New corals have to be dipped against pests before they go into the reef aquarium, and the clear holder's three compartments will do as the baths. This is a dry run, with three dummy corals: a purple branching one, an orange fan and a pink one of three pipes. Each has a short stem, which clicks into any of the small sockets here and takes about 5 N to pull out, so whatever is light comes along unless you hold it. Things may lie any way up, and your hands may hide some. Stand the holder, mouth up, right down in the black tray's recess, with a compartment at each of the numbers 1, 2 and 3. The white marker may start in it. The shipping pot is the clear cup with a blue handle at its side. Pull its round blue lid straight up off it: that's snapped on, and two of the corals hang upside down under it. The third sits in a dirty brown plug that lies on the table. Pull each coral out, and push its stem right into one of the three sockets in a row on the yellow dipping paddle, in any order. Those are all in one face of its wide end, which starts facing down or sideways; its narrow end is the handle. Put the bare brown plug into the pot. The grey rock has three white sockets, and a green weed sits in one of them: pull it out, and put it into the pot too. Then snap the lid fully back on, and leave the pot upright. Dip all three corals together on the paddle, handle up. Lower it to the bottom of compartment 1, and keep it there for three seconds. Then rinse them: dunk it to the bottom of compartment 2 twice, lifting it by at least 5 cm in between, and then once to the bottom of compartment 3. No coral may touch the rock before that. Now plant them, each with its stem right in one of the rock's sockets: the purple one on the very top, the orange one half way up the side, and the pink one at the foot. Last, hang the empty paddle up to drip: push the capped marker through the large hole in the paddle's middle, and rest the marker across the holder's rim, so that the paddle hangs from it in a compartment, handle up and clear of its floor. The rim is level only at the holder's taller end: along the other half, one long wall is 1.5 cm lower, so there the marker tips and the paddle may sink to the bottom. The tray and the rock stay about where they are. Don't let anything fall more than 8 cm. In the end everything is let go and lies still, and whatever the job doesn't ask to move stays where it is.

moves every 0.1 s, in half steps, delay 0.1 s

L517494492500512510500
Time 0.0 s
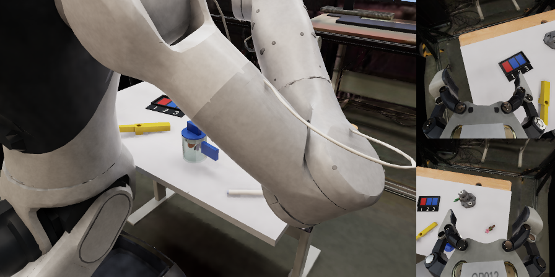C531 R547556440539557573588500453127e531558326 L435578526566558548559499419126e358570433

L532490486502524519500
L531486481504530522494
L516494478503530523494
L496500475502530526493e455460553
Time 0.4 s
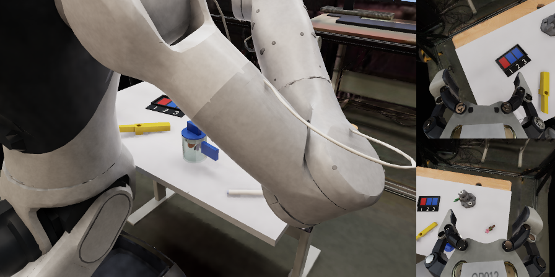C531 R547556440539557573588500453126e531558326 L439577523565566538545506411123e356568440

L484504472504530525500e439450549
L474510472504530525495
L473512468502530526500
L472510471502528526495e446436542
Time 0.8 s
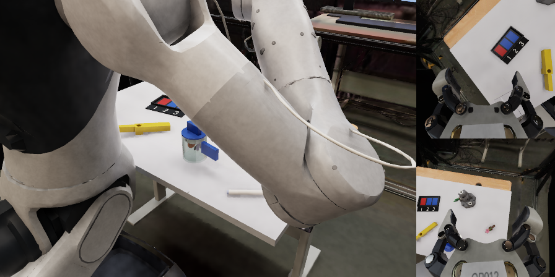C531 R547556440539557573588500453126e531558326 L436578517561575527526513404117e348561448

L475508471501528524500e441424545
L471512469502530526495
L473512468502530526500
L474510470504530525494e467428536
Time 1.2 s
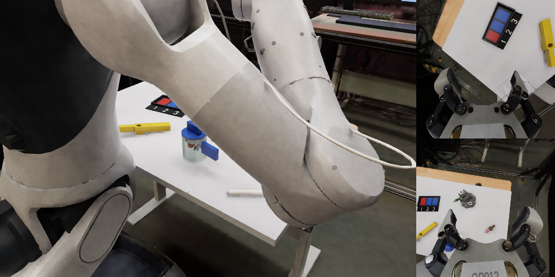C531 R547556440539557573588500453126e531558326 L430580510550585514500516401112e338547457

L474508470504530525500e466416538
L468510469502530526495
L470510468501530524500
L466512468501530524495e487432525
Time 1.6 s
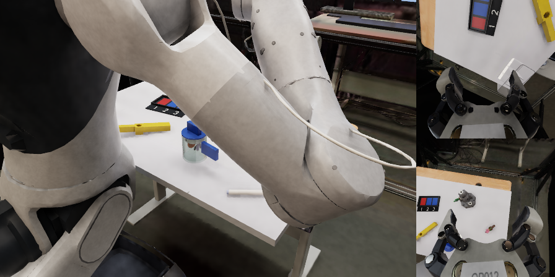C531 R547556440539557573588500453126e531558326 L424582504537593506476516404106e333534463

L463512468503530523500e484424525
L453516465502530526494
L452518461502530526500
L453516465503526523494e490442507
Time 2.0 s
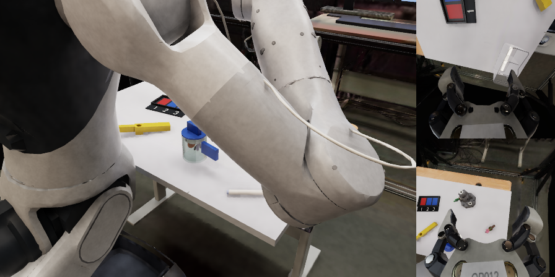C531 R547556440539557573588500453126e531558326 L416585497521598502454511412100e330522467

L458514469502522519500e490438507
L462512476501520517500
L479506486499512508500
L484504489499508506500e500474503
